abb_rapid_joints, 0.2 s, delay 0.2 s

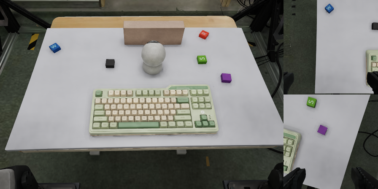R joints -9 84 95 -80 -9 -25, 308 -309 256, 36 10 -93, 30 -95 1, 51. L joints 13 76 98 -83 5 11, 275 336 307, 49 1 -87, 1 -100 -1, 81. Camera -47 36 550, 54 -2 -84, -2 -100 1
T_ROB_R: MoveAbsJ [-8.6,84.5,94.9,-80.0,-8.8,-24.5], vmax, fine, tool0;
T_ROB_R: g_MoveTo 50.9;
T_ROB_L: MoveAbsJ [12.7,76.0,98.0,-82.8,5.4,10.5], vmax, fine, tool0;
T_ROB_L: g_MoveTo 81.2;

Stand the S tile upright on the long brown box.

T_ROB_R: MoveAbsJ [-3.1,96.4,97.5,-78.2,-10.2,-42.3], vmax, fine, tool0;
T_ROB_R: g_MoveTo 50.7;
